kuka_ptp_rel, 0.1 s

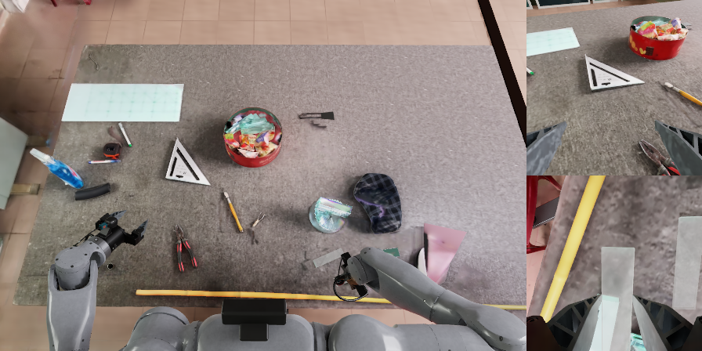R joints -10 0 -38 -127 -16 21 51, 180 -302 63, -1 1 -100, 93 36 -1, 27. L joints 139 -44 -133 -111 -38 29 -38, 346 404 203, 74 -30 -61, -36 -93 2, 83. Camera 62 -18 1253, 38 1 -92, 1 -100 -1

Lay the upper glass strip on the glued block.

R: PTP_REL {A1 0.38, A2 1.60, A3 0.42, A4 2.05, A5 0.82, A6 -2.01, A7 0.17}
R: GRIP(0.0)
